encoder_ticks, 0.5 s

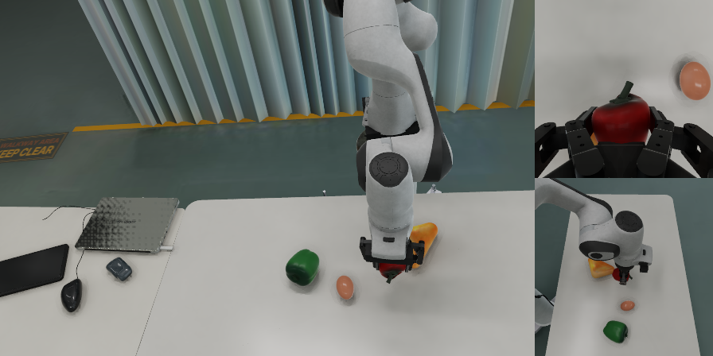R joints -21 29 16 -109 -10 135 -35, 621 -63 96, -3 1 -100, -16 -99 -1, 56. Camera 1228 -120 1028, -69 -20 -70, -7 98 -20
1813,2381,2226,809,1933,3586,1647,56

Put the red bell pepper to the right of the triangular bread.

1738,2262,2217,603,1950,3697,1572,17
